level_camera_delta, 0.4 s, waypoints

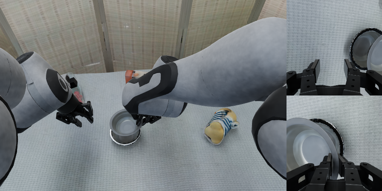R -20 676 459, -30 95 0, 95 30 -4, 7. L -237 640 441, 27 96 5, 94 -28 19, 40. Camera 794, -1 75 67, 100 1 0

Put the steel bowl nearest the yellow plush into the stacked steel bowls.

R490509502501502497493 L483474488500499501499
